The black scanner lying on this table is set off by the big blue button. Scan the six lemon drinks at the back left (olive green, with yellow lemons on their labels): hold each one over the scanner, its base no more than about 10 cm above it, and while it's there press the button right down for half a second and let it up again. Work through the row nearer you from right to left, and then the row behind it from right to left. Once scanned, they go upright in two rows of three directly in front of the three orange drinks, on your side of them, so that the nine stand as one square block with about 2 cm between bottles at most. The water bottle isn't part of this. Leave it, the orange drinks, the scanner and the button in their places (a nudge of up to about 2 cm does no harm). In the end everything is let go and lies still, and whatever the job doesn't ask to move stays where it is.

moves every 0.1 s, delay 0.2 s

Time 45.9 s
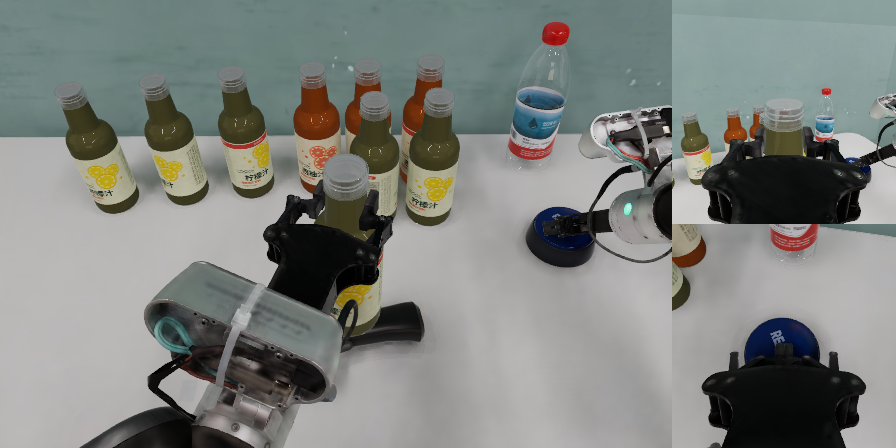C547 R574639374490576564401500485000e615584261 L503583333532501595405500532036e414595229

R500510494
R500508495
R500508495
R500508495
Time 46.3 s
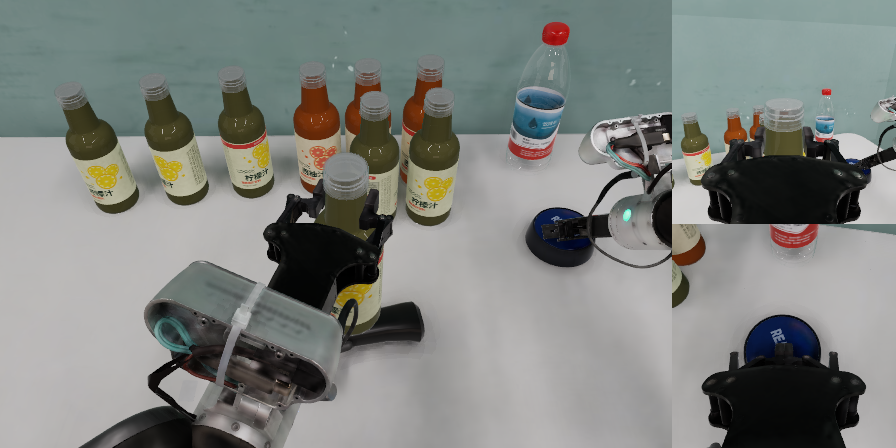C547 R574640374490576565401500485000e615584260 L503583333532501595405500532036e414595229

R500508495
R500508495
R500508495
R500508495
R500508495
R500508495
R500508495
R500495498
R499482501
R499483503 L498500509
R500491503 L496500519
L493501529
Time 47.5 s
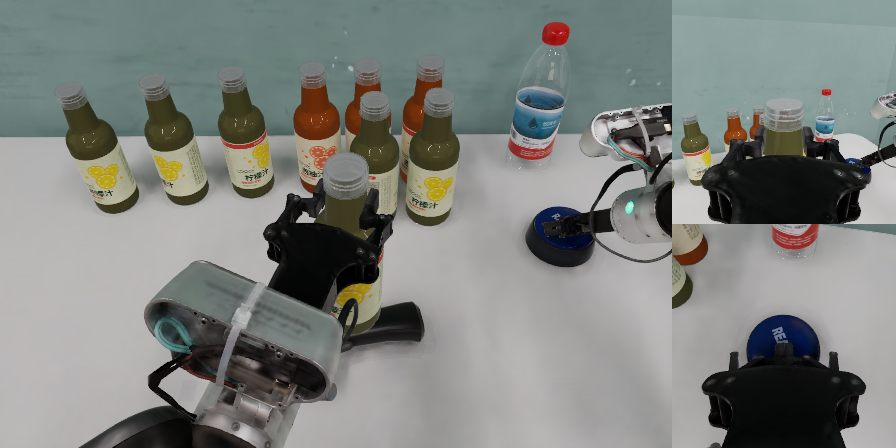C547 R574636374490577563401500485000e615584261 L503583334532500595405500532036e414595231

L491501533
L489502535500498500490
L489503535
L489505535500497500490
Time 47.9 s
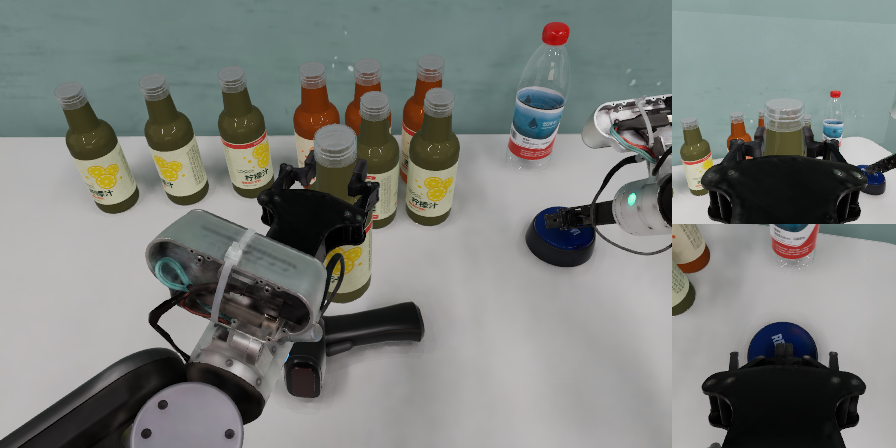C547 R574636374491577564401500485000e615583261 L499584347531500595405500531036e416595236

L488506535500497500490
L490507535500497500490
L490508535500497500490
L491510534500497500490
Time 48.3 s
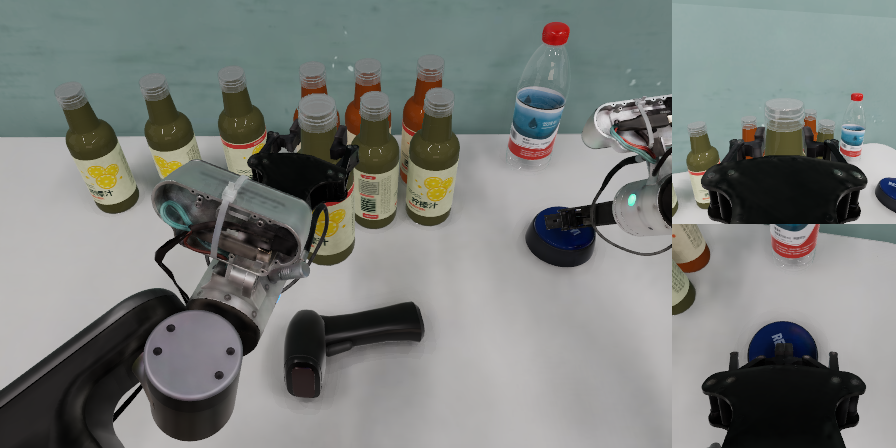C547 R574636374490577563401500485000e615583261 L495586360528500596404500528036e419595242

L491512534
L494515533499497500490
L494516533499497500490e520503515
L498519531500498500490
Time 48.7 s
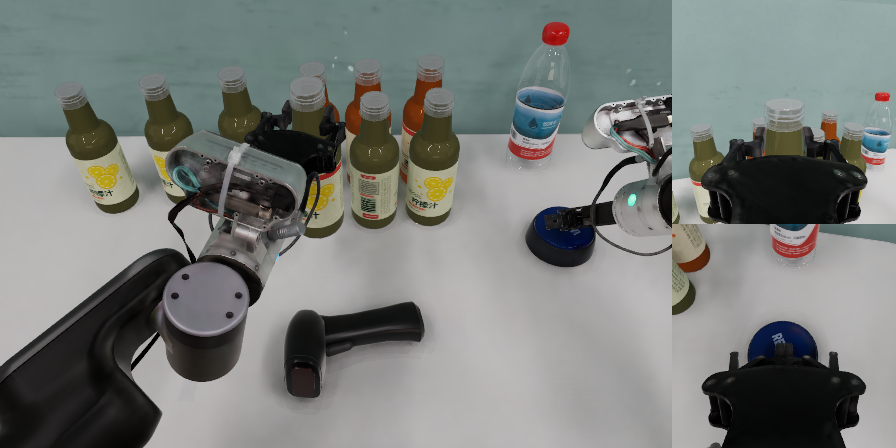C547 R574636374490577563401500485000e615583261 L492590374524500597403500524036e424595249

L497521530500497500490
L498514518
L501514513
L503515513
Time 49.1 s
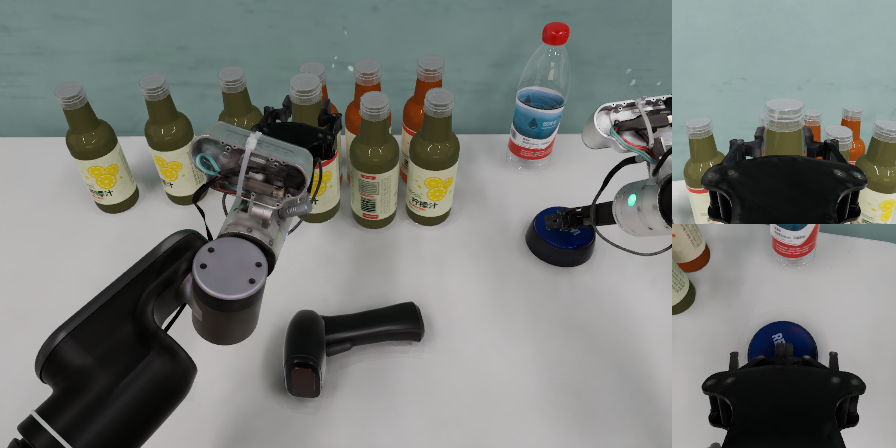C547 R574636374490577563401500485000e616583261 L492597384521500598402500521036e431596254

Re503496501 L503516513
Re503496501 L501514510
R501498502 L501511507500499500490
R500498502 L502511504
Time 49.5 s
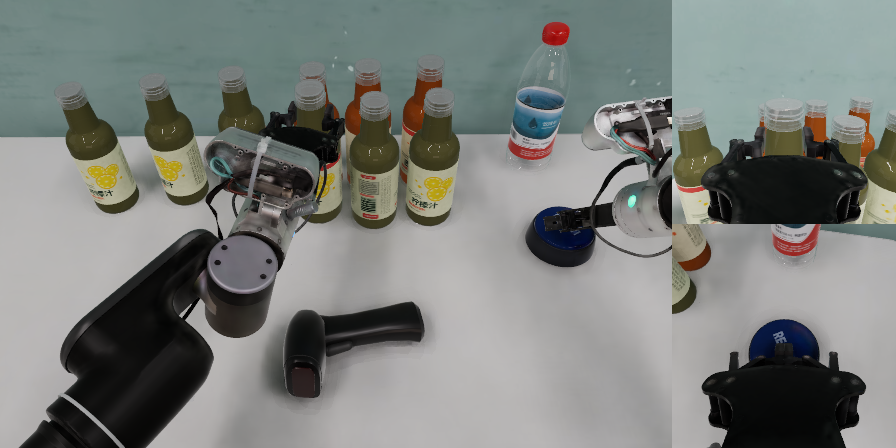C547 R574636374490577563401500484000e616583261 L492602389521500598402500521036e435595257

L502509503
L500505502
L501505501
L502505501
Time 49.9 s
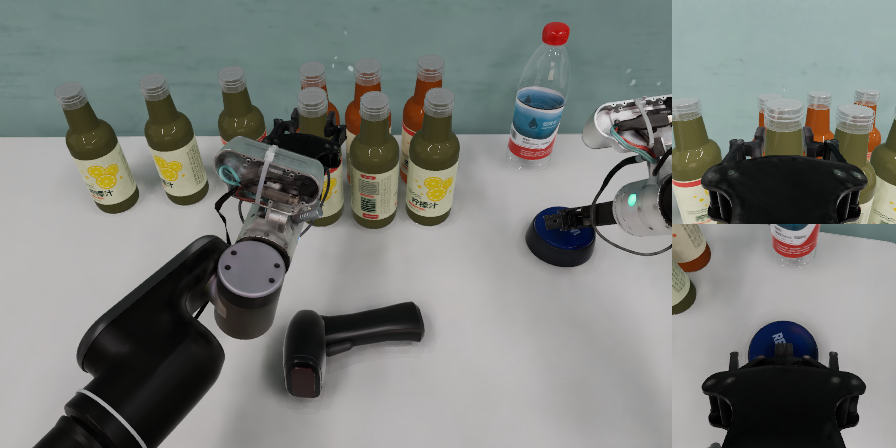C547 R574636374490577563401500484000e616582261 L492606390520500598402500520036e437595258

L502508501
L501507501
L501504500
hold
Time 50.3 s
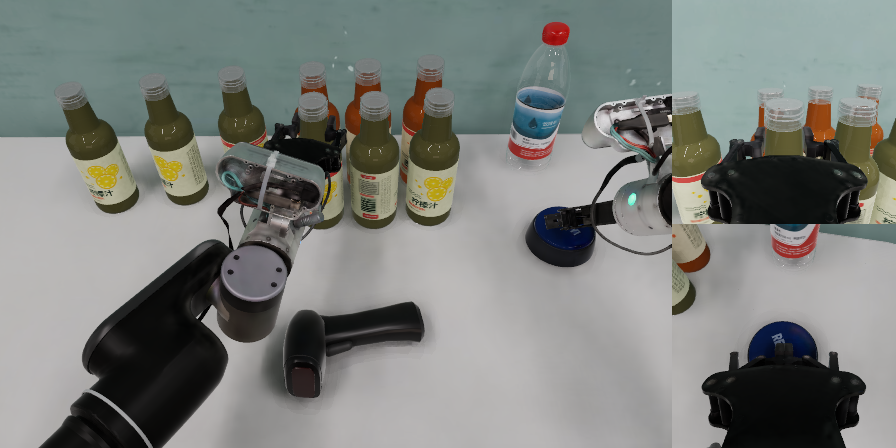C547 R574636374490577563401500485000e616582261 L493608391520500598402500520036e438595258

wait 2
L501501500499500500531
L501501500499500500531
L500501500499500500528
L498505499499500501510
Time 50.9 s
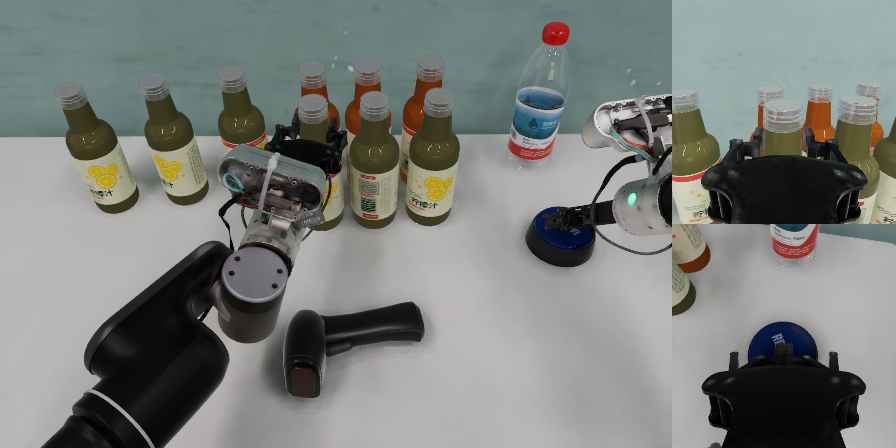C547 R574636374490577563401500485000e616582262 L493607391520499598402500520057e438595259

L498506499
L498506499
L499506499
L498507500
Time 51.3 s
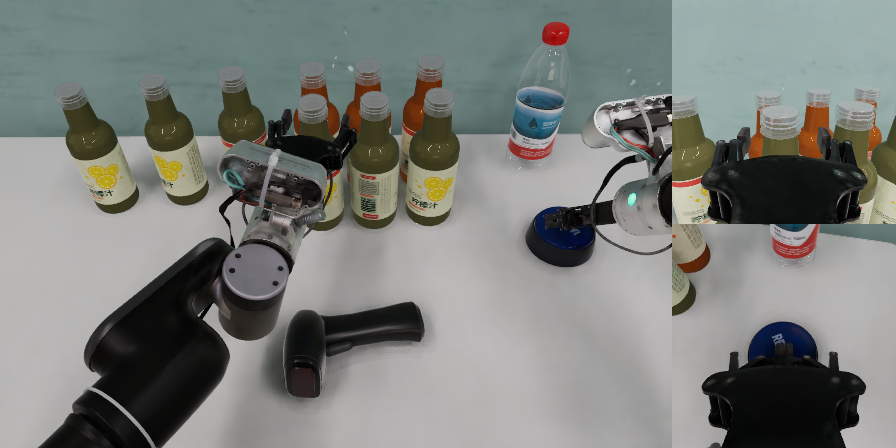C547 R574636374490577563401500485000e616582262 L493607391520499598402500520066e437596258

L496507491
L493507483
L485508477498497500500
L479507476498496500500
L473507485498495500500
L469507494498495500500
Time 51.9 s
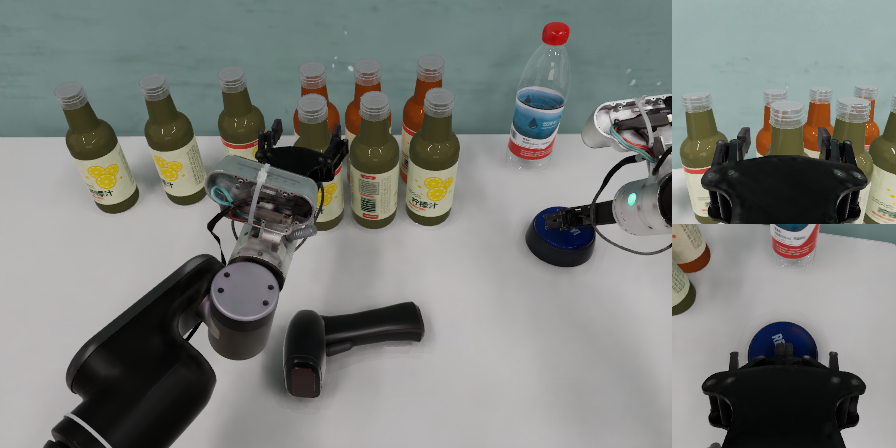C547 R574636374490577563401500485000e616582262 L489606384518499598402500518066e433597253

L479507499499497500500
L482507503499497501500
L482508506498497501500
L481507508498497501500
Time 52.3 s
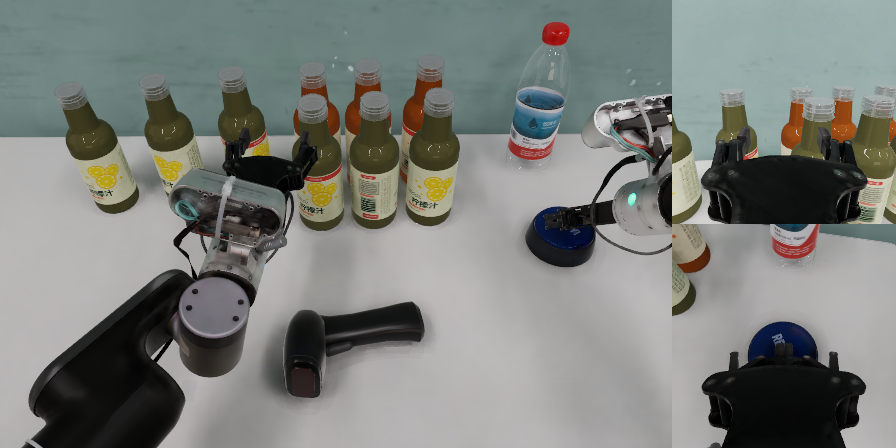C547 R574636374490577563401500485000e616582262 L481607383513498599401500513066e429597250

L485507508
L488507507498498500500
L489506506
L492506504
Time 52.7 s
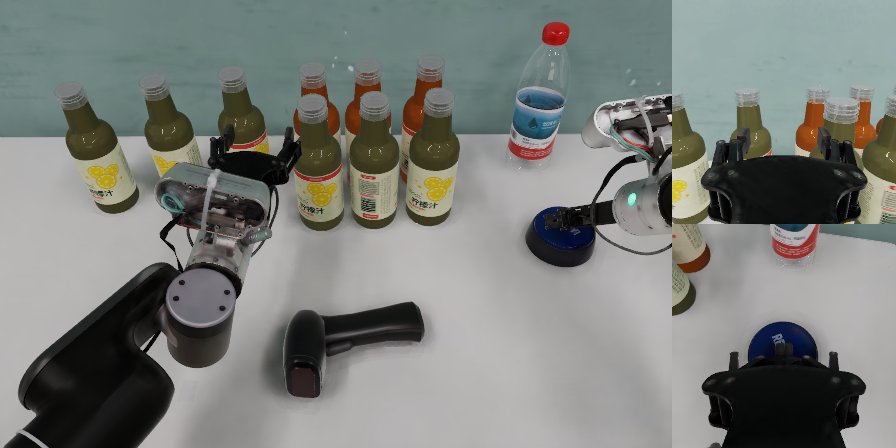C547 R574636374490577563401500485000e616582262 L475607386511499599401500511066e429596251

L493506504
L493507505
L492506505
L494506504
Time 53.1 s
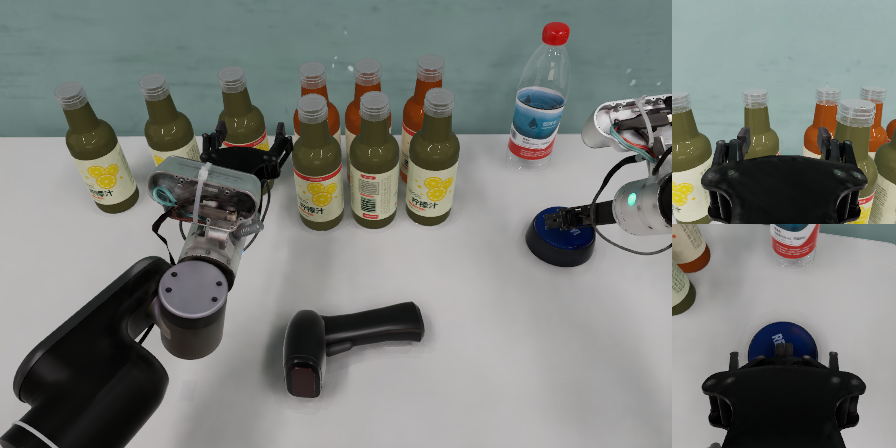C547 R574636374490577563401500485000e616582262 L473607388510499599401500510066e429596252

L496506501
L497507500
L498507499
L498507499
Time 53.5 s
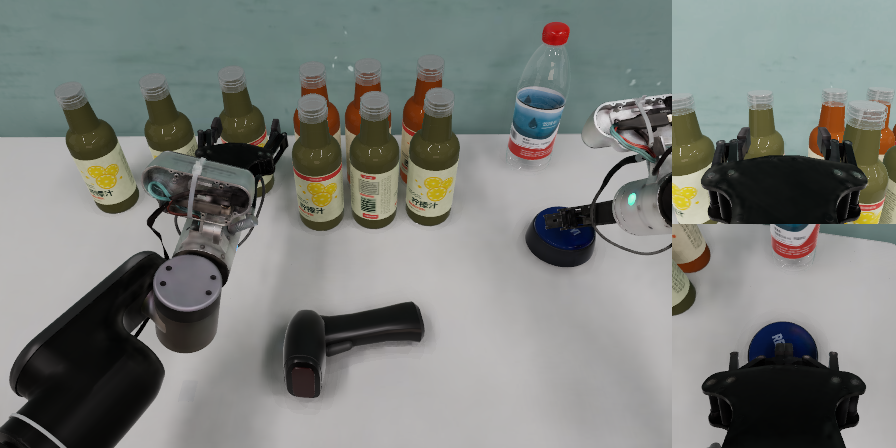C547 R574636374490577563401500485000e616582262 L472607389510499600400500510066e429595253

L498506499
L498506499
L498506499
L498507499
L498507499
L498506499
L498506499
L498506499
L498504500
L499502500
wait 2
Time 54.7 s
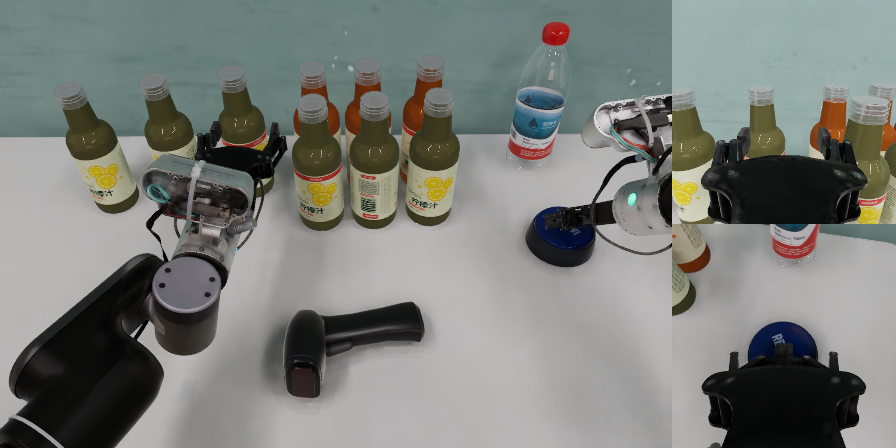C547 R574636374490577563401500485000e616582262 L471608389510500600400500510066e429595253

hold
L496501507
L491501514
L488498522
L489498526
L493498518
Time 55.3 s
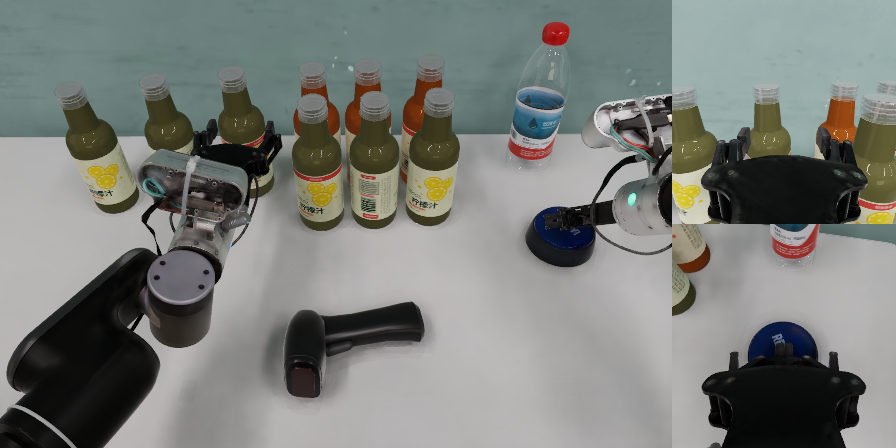C547 R574636374490577563401500485000e616582262 L468609394510501600400500510066e430594256

L496499516
L498499517
L498498516
L498498513
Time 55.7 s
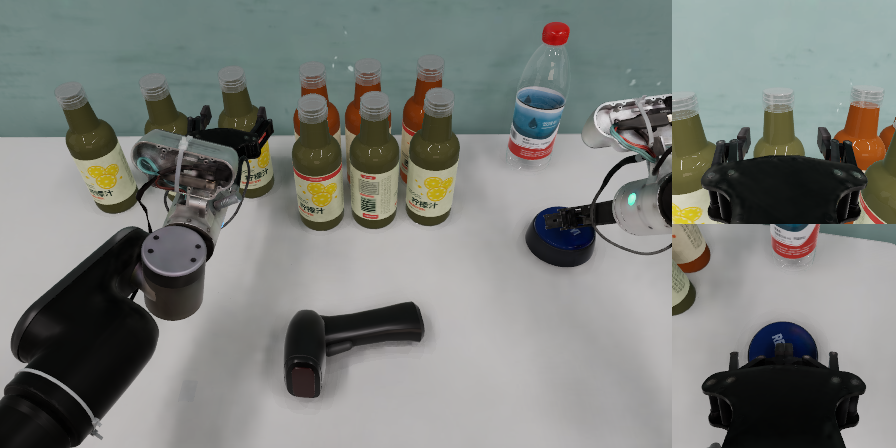C547 R574636374490577563401500485000e616582262 L466609401510501600400500510066e433592261

L500499511
L501498509
L501498507
L501498507
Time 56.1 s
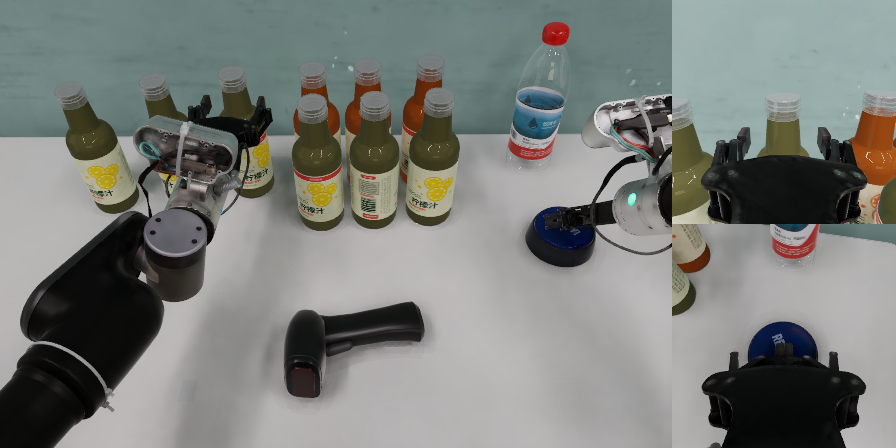C547 R574636374490577563401500485000e616582262 L466609405510501600400500510066e436590265

L501499508
L501499508
L501499506
L502498503
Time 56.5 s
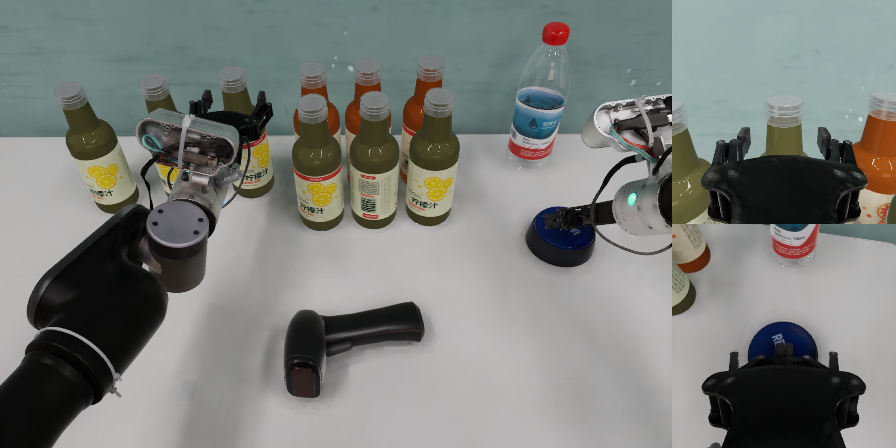C547 R574636374490577563401500485000e616582262 L466609408509501600400500509066e437588267

L502498501
L502499500
L502499500
L502499500
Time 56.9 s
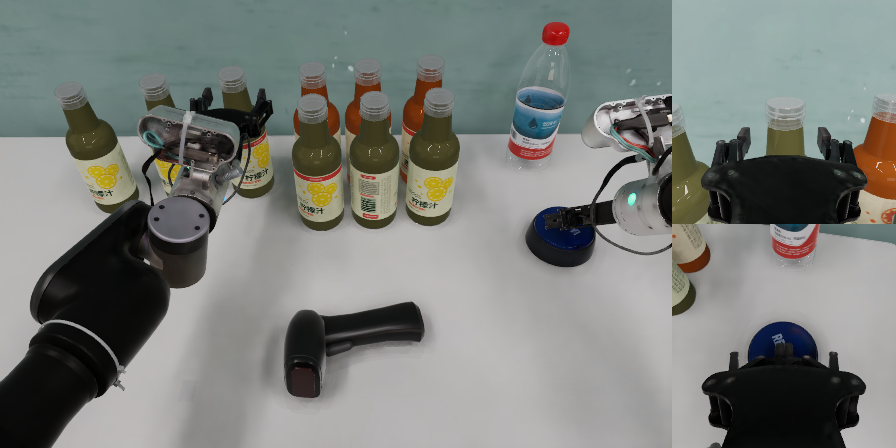C547 R574636374490577563401500485000e616582262 L466609409509501600400500509066e438588268

L502499500
L502499500
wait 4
L500499500501500500460
L500499500501499500460
L499501500500499500460
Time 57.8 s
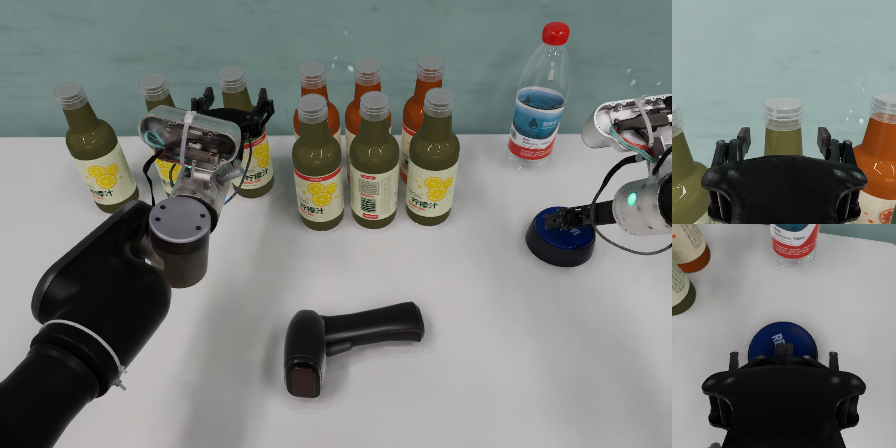C547 R574636374490577563401500485000e616582262 L466608409510500600400500510055e438588268

L500501500499500501464
L500501500499500501465
L500501500500500500465
L500492496
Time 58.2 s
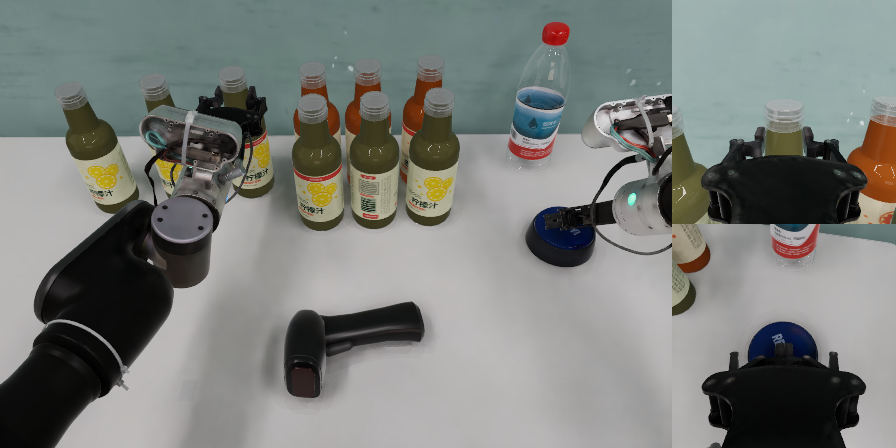C547 R574636374490577563401500485000e616582262 L466608409509500600400500509036e438588268

L501483493
L503474484501501500490
L506467478
L509471472502503499490
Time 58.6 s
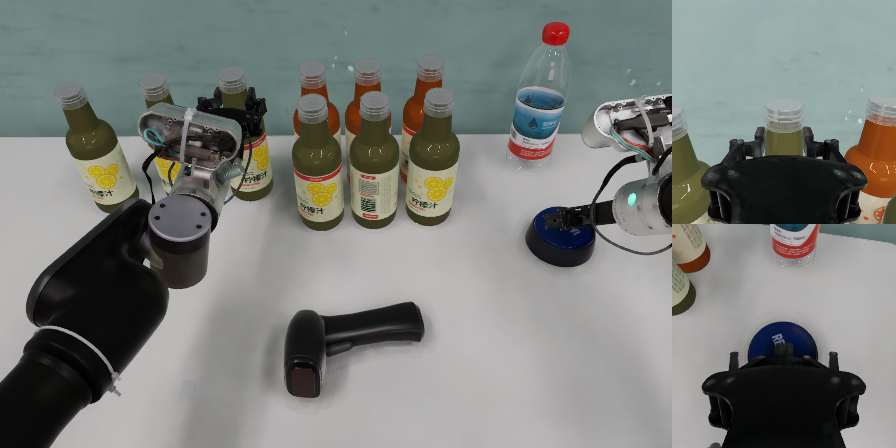C547 R574636374490577563401500485000e616582262 L466605405509502600400499509036e434589265

L511474470502503499490
L511477469501503500490
L512478469501503500490
L513479468502504499490
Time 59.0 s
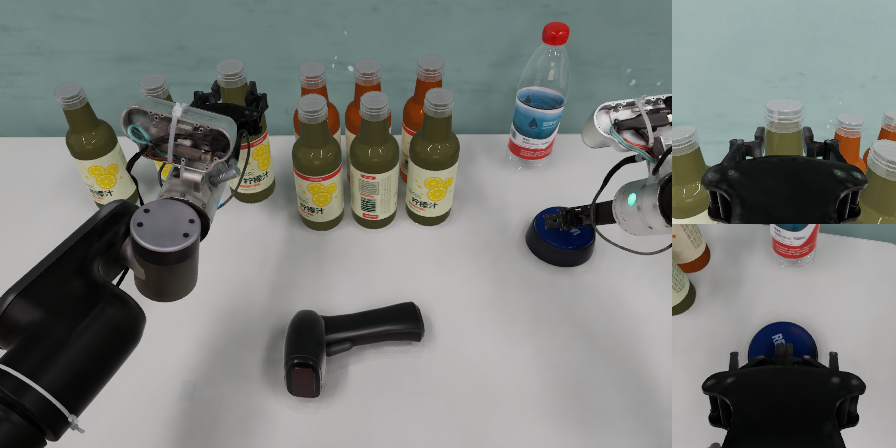C547 R574636374490577563401500485000e616582262 L470597394512502599401499512036e426592256

L513481468502504499490
L514484468502504499490
L514484468502504500490
L515485468501504500490
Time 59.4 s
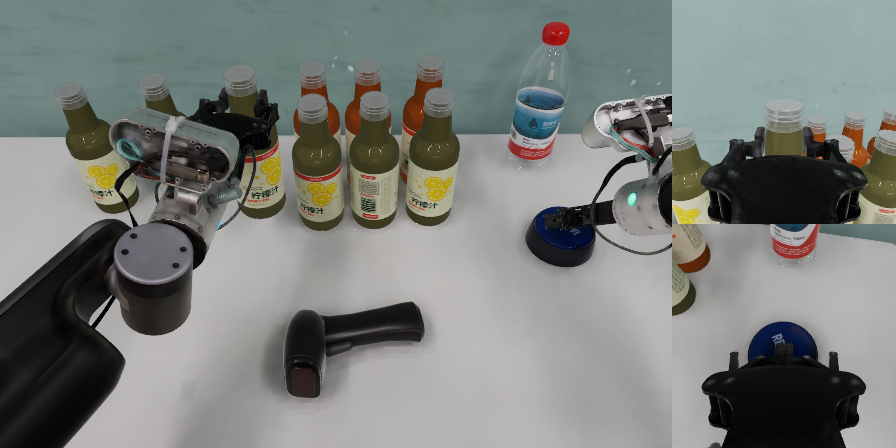C547 R574636374490577563401500485000e616582262 L475592381517501598402500517036e421593248

L516486468501504500490e494504480
L518487467501504499490e496505480
L516487468501504499490
L516487468502504500490
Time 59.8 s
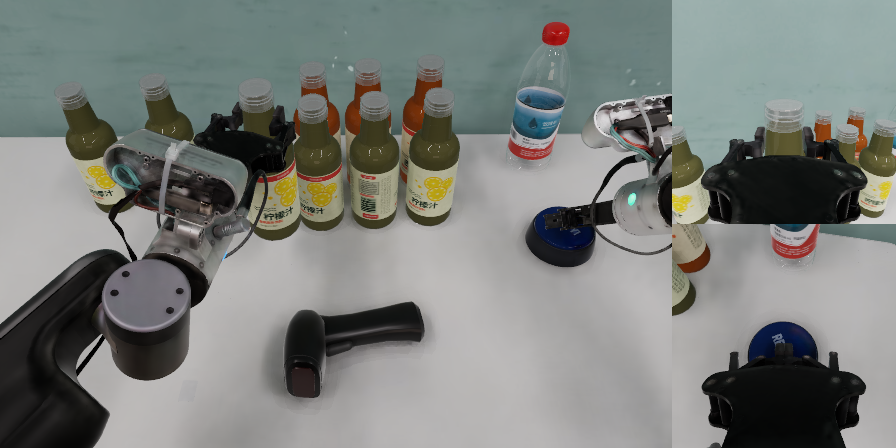C547 R574636374490577563401500485000e616582262 L482589368523502597403500523036e417594241

L517489468502504500490
L519491468501503500490
L519491469501503500490
L520491468501503499490
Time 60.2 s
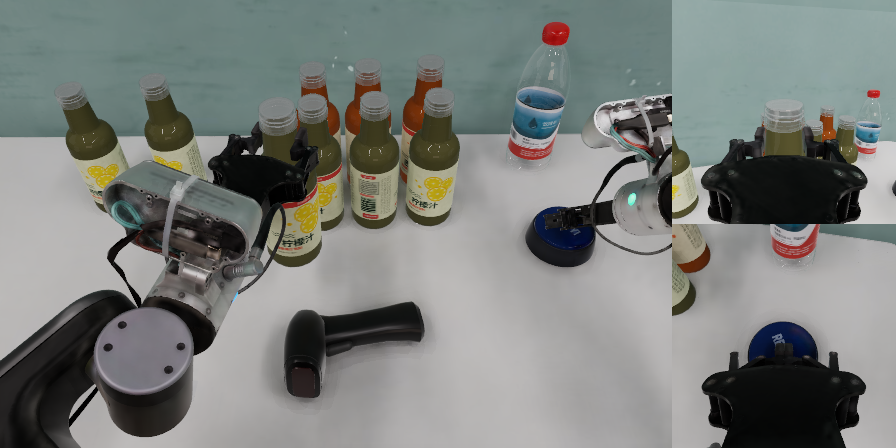C547 R574636374490577563401500485000e616582262 L489587356527501596404500527036e415595235

L518492469501503499490
L512493481
L510494484
L510494483502500501490
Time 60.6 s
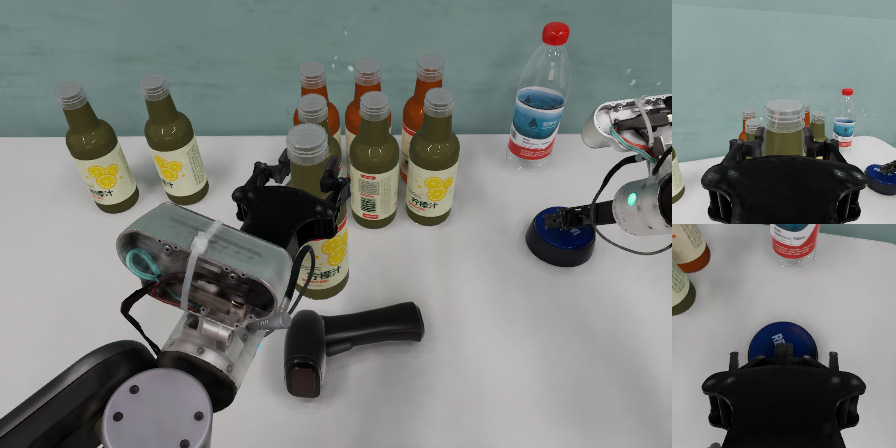C547 R574636374490577563401500485000e616582262 L496585345532502595405501532036e415595230

L513494482
L509494486
L507494488
L506494490501501499490
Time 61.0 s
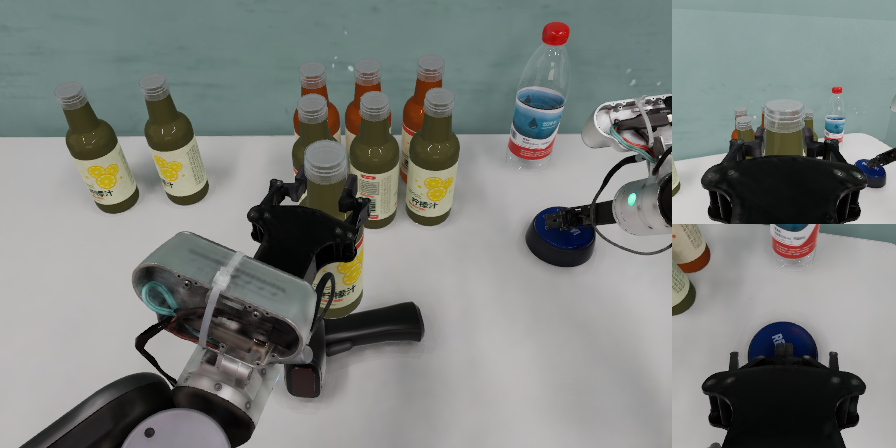C547 R574636374490577563401500485000e616582262 L499585339531501595405499531036e415596228

L505494492
L503494495
L502494496
L503494495
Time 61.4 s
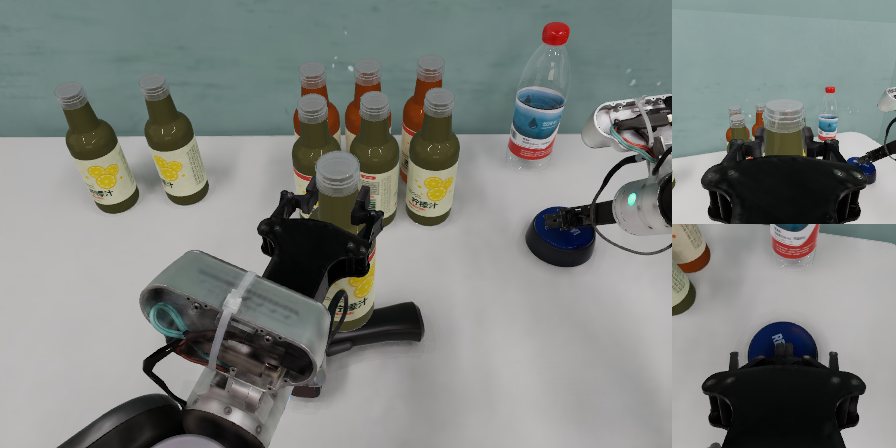C547 R574636374490577563401500485000e616582262 L501585336532501595405500532036e416596227

L504494493
L504495494
L502495497
L500494499
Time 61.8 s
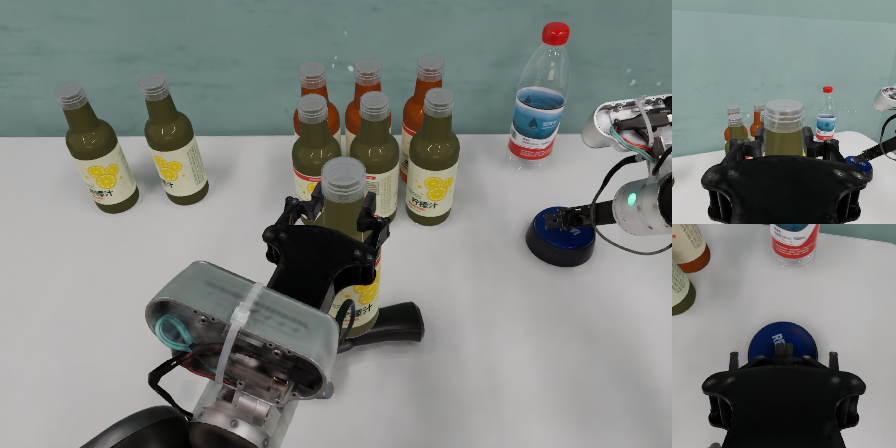C547 R574636374490577563401500485000e616582262 L503585334532501595405500532036e416597226

L500494500
L499494500
L499495500
L499495500
L499494500
L499494500
L499494500
R500506499 L499495500
R500510499 L499495500
R500513498 L499496500
R500509499 L499496500
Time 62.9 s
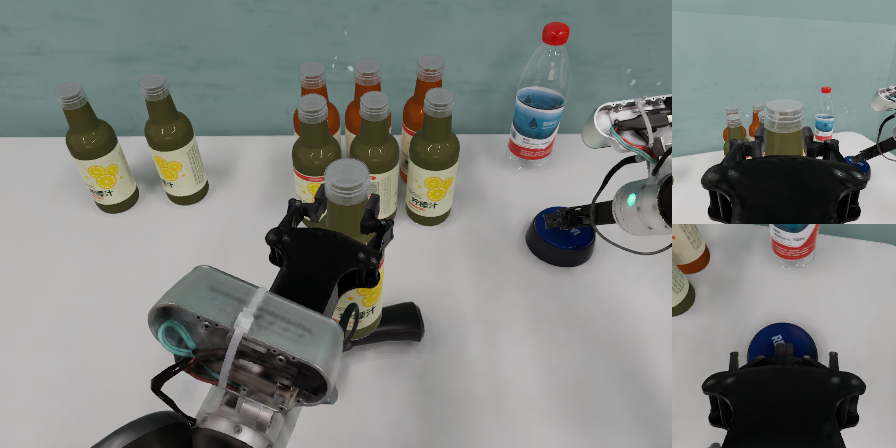C547 R574637374490576564401500485000e616582261 L503585333532501595405500532036e416597226

R500507498 L499496500
R500507497 L499496500
R500509495 L499496500
R500511494 L499497501
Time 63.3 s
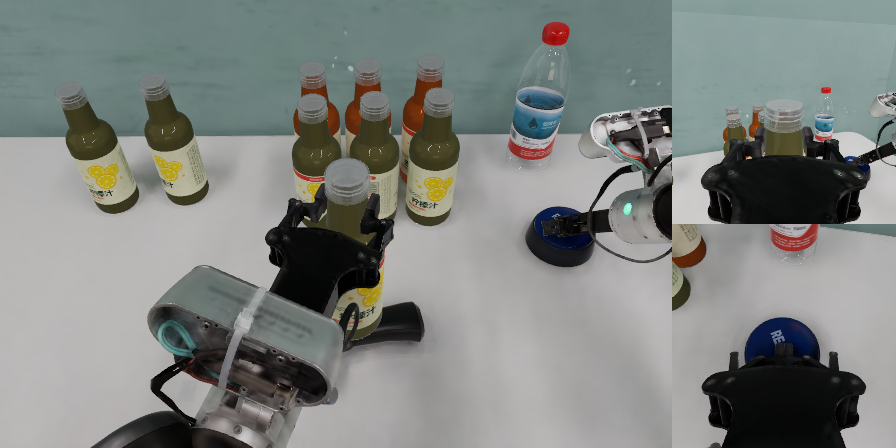C547 R574639374490576564401500485000e616583261 L503584333532501595405500532036e416597226

R500510494
R501508495
R501508495
R501508495
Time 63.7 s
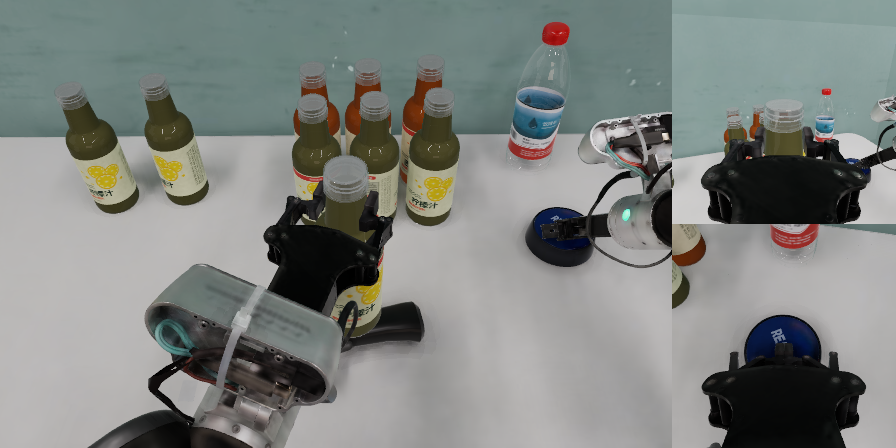C547 R574640374490576565401500485000e616583261 L503584333532500595405500532036e416597226

R501508495
R501508495
R501508495
R501508495
R501508495
R501508495
R501508495
R500495497
R500482500
R500483503 L505500508
R501491504 L510500517
L515501525
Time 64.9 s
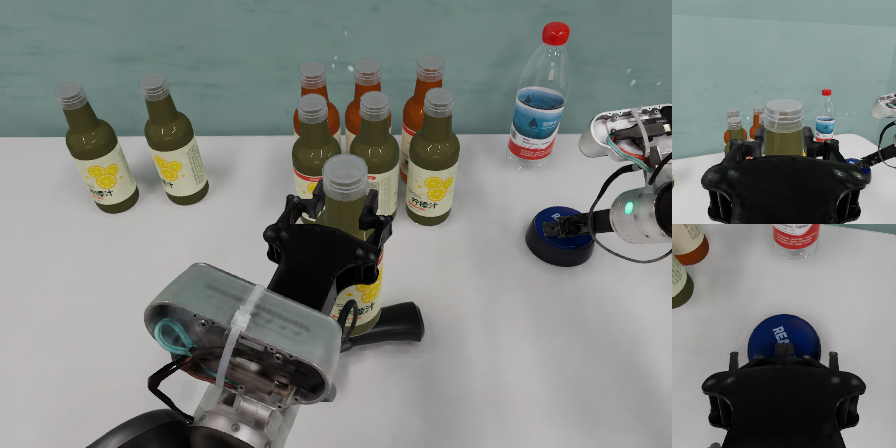C547 R574636374490577563401500485000e616583261 L503583334532500595405500532036e418597228

L518502529
L519503531500501500490
L519503531
L519505530
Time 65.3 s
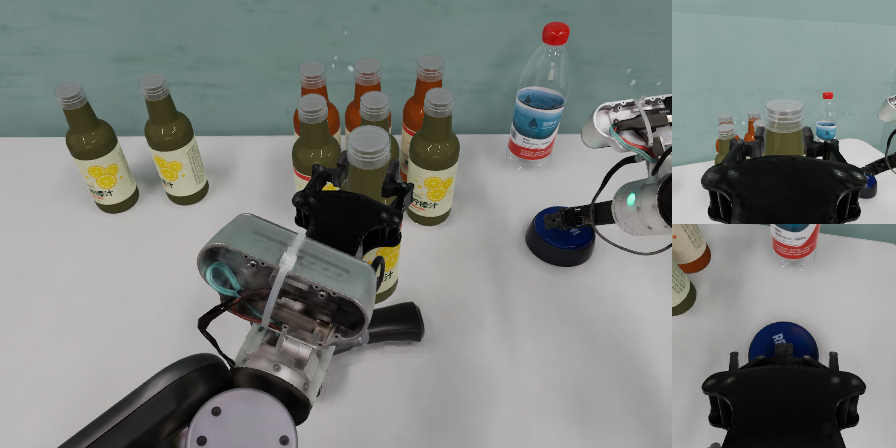C547 R574636374490577563401500485000e616582262 L510584346533500594406500533036e425600236

L521506529499501500490
L521510528499502500490
L520511528
L520516526
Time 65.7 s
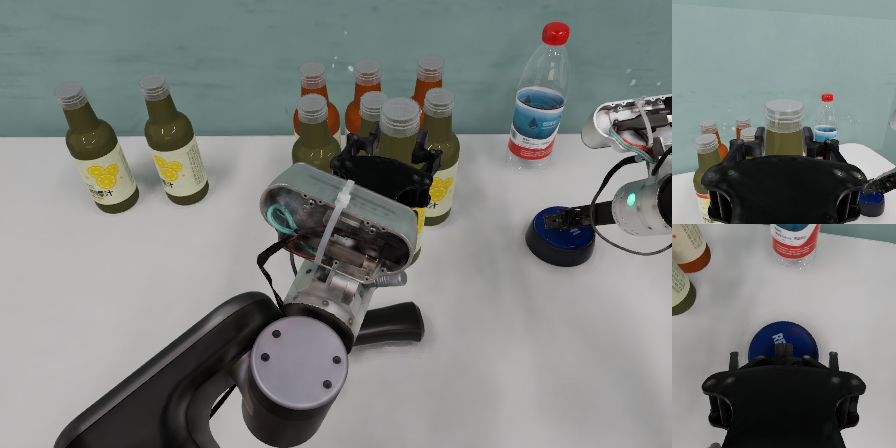C547 R574636374490577563401500485000e616582262 L517586357534500594406500534036e433600246

L521519524500501500490
L520523521
L518525518500501501490
L512517510
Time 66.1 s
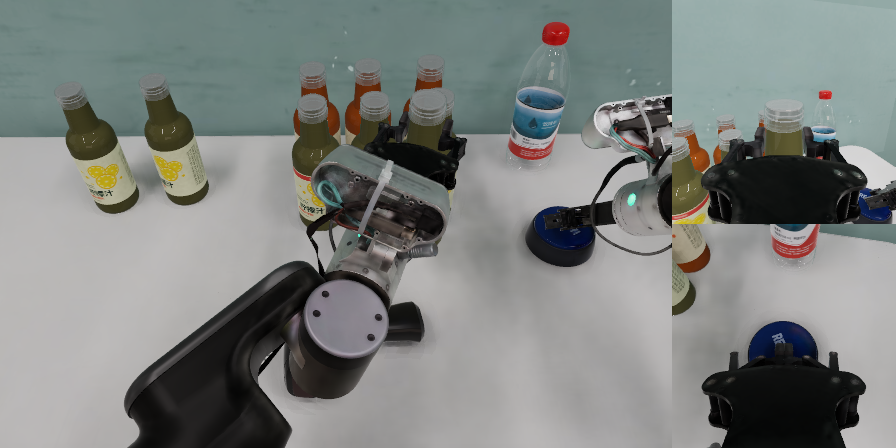C547 R574636374490577563401500485000e616582261 L525593367535499594406500535036e441600252

L509516508
L509516508
L510518506499501500490
L507515504
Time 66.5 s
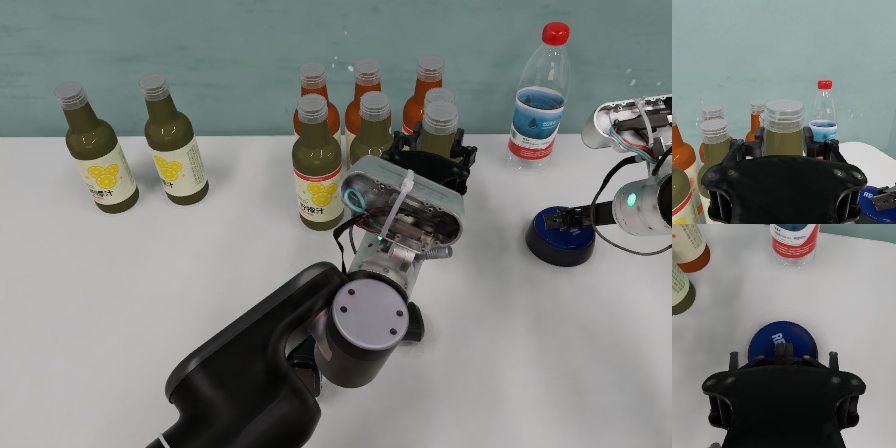C547 R574636374490577563401500485000e616582261 L529600372536499593407499536036e446599255

L505511503
L505510502e501496507
L505509501e499496507
L503505500
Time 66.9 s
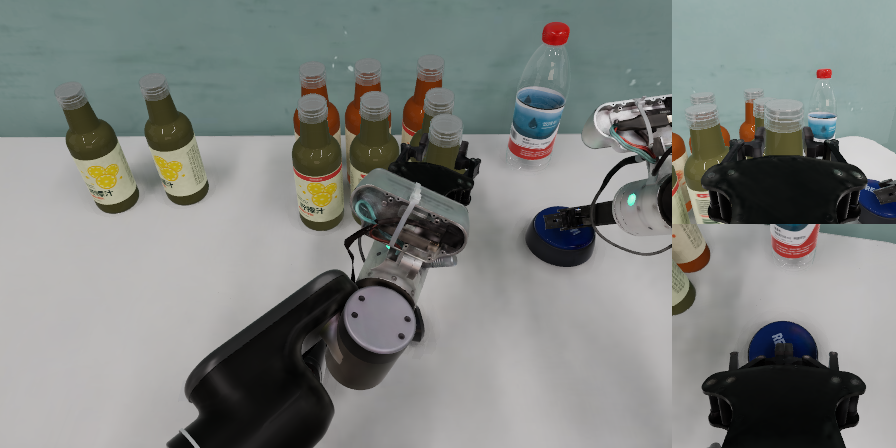C547 R574636374490577563401500485000e616582261 L530605373536500593407500536036e448599256

L501505500
L501506500
L502508500
L503506500
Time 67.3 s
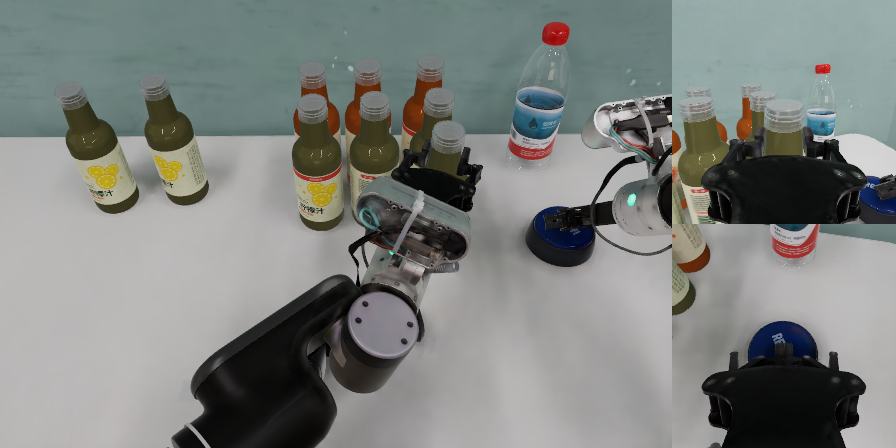C547 R574636374490577563401500485000e616582261 L530607374536500593407499536036e448598258

L503504499e498497505
L502503499e497497504
L502503499
L501503499
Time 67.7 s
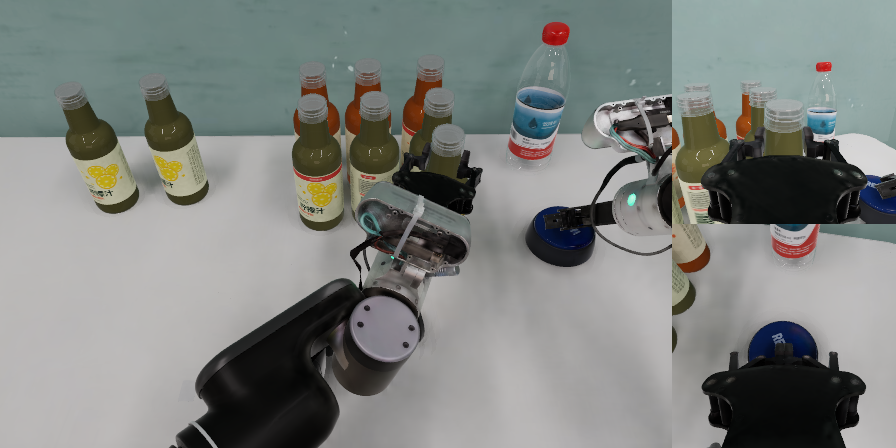C547 R574636374490577563401500485000e616582261 L531608374536499593407500536036e449597259

L501503499
L501503499
L501503499
L501503499
L501503499
L500503499
L500503499
L500503499
L500503499
L500503499
L500502500
L500502500
L500502500
L500502500
L500502500
L500502500
L500502499
L500502499500500500531
L500502500500500500531
L500501500500500500528
L500498500500500499510
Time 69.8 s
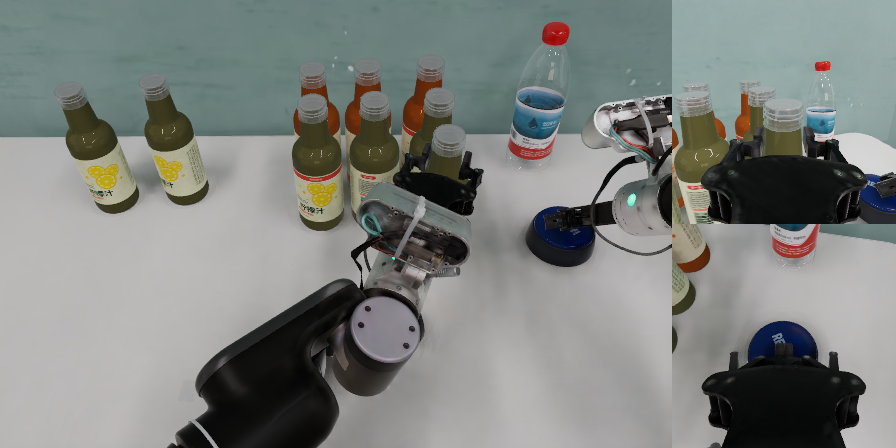C547 R574636374490577563401500485000e616582261 L531609374536500593407499536057e448597259

L500497500
L500497500
L500496501
L499497501
